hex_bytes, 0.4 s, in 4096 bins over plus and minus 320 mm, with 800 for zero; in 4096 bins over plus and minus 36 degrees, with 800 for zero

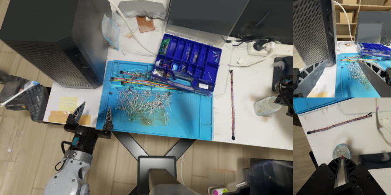R 470 643 165, 0 100 1, 36 -1 93, 3. L -158 608 134, 15 27 95, 99 -1 -16, 83. Camera 743, 1 96 27, 100 -1 0

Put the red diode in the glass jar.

8027FE86880E7FD7F6C89800800800800800800000
